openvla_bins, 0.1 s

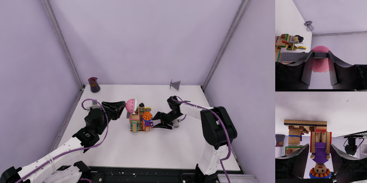R 116 214 840, -58 59 57, 6 72 -69, 52. L -86 72 694, 33 -62 71, 14 -71 -69, 34. Camera 825, -1 -70 -71

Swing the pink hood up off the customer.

136 126 128 137 127 122 155 128 128 128 128 128 128 0
